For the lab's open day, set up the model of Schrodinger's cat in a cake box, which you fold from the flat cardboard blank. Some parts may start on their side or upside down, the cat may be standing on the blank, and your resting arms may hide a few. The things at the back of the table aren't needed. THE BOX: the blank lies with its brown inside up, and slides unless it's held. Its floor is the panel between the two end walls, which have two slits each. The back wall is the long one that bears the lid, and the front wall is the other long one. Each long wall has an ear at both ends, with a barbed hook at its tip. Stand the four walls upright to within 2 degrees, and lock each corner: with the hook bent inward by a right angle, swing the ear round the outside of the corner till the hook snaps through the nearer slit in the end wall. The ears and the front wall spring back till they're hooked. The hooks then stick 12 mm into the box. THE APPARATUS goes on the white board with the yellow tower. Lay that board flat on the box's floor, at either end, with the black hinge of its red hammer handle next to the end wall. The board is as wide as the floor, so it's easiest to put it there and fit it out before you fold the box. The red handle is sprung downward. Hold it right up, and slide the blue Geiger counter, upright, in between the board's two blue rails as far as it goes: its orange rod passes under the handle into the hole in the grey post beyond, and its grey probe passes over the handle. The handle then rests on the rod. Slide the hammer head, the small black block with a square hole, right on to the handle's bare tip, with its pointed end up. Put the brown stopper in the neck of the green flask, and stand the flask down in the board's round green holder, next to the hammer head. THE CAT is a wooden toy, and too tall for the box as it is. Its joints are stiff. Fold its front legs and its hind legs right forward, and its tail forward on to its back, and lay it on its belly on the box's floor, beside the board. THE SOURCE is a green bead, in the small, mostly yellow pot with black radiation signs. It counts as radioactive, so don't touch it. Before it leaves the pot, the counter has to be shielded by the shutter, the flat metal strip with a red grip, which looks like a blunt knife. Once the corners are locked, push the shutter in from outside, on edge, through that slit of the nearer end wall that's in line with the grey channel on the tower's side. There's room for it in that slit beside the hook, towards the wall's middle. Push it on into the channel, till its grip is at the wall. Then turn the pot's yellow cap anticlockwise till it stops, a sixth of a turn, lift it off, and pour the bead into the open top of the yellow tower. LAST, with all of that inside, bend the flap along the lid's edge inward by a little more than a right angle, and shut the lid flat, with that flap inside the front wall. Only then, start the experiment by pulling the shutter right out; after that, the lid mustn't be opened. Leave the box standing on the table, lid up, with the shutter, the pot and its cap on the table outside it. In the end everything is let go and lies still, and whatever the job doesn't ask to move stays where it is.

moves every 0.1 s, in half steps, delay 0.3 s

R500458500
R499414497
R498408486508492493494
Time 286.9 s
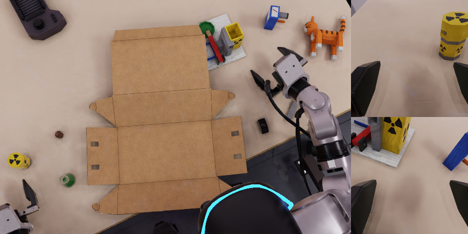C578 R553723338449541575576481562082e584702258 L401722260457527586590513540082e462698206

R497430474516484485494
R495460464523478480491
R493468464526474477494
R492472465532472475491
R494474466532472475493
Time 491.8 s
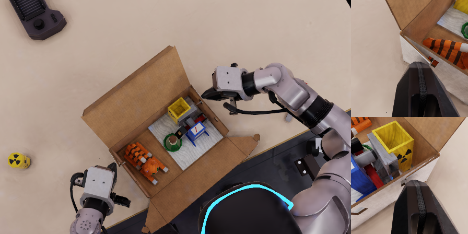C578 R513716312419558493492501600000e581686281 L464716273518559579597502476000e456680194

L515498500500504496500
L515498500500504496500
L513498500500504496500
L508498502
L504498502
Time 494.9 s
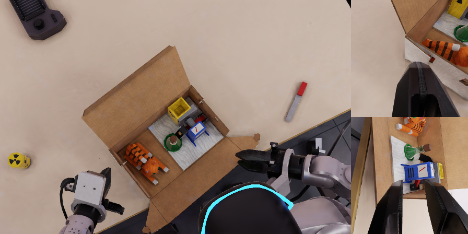C578 R532711275412543519470418548024e602679235 L462710270522558578597498474000e457675191

R505524476503498499500
R504520478502498501500
R505520480502498501500
R505520480
R505518480501500503500
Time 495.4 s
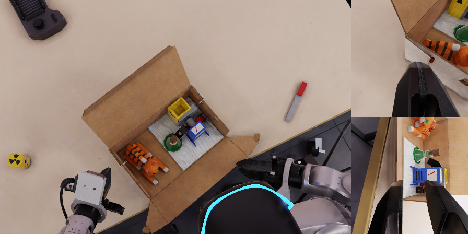C578 R533716271411541519469413539024e600682231 L462710270522558578597498474000e457675191

R502514481
R503510484
R501506487
R501504489493502501500
R501504489493502501500
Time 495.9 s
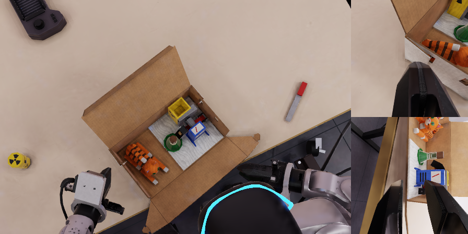C578 R533718270410540520468411534024e599683229 L462710270522558578597498474000e457675191

R501504489493502501500
R499502493
hold
hold
hold
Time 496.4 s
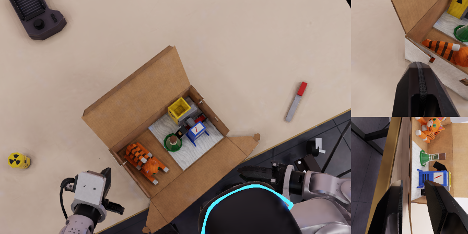C578 R534719268410540519468412536024e599683229 L462710270522558578597498474000e457675191

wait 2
R485506504502498501500
R474514508503498504500
R475518506
R481522502
R484518501502498496500
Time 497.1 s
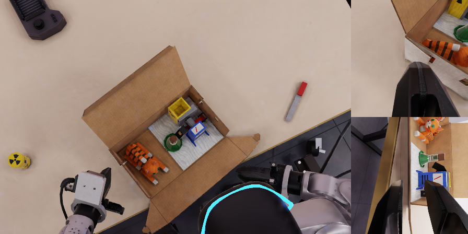C578 R532719269410538519471412536024e599684229 L462710270522558578597498474000e457675191

R484516501
R486516502
R491512500
R491510500
R490510502
